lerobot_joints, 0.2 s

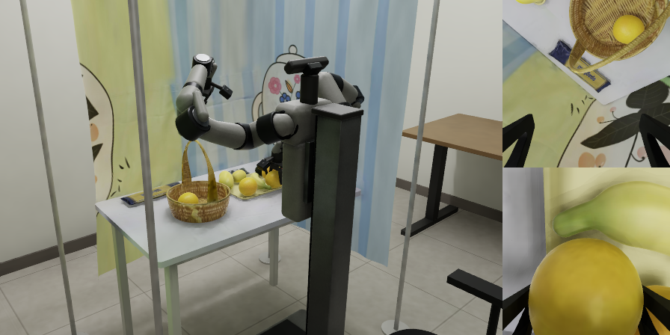R joints -46 65 -75 -124 -13 45 -47, 350 -192 44, 10 2 -99, 99 9 10, 76. L joints 25 106 94 -133 36 -4 -98, 360 190 421, 33 -1 -95, -64 73 -23, 89. Camera -1107 1167 826, 72 -60 -34, -64 -77 0
{"right_j1.pos": -45.6, "right_j2.pos": 64.6, "right_j3.pos": -75.3, "right_j4.pos": -123.9, "right_j5.pos": -12.8, "right_j6.pos": 45.3, "right_j7.pos": -47.0, "right_grip.pos": 84, "left_j1.pos": 25.5, "left_j2.pos": 106.3, "left_j3.pos": 94.1, "left_j4.pos": -132.7, "left_j5.pos": 36.0, "left_j6.pos": -4.2, "left_j7.pos": -98.1, "left_grip.pos": 99}

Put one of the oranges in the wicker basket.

{"right_j1.pos": -45.5, "right_j2.pos": 64.6, "right_j3.pos": -75.2, "right_j4.pos": -123.9, "right_j5.pos": -12.8, "right_j6.pos": 45.2, "right_j7.pos": -47.0, "right_grip.pos": 76, "left_j1.pos": 25.5, "left_j2.pos": 106.3, "left_j3.pos": 94.1, "left_j4.pos": -132.7, "left_j5.pos": 36.0, "left_j6.pos": -4.2, "left_j7.pos": -98.1, "left_grip.pos": 99}
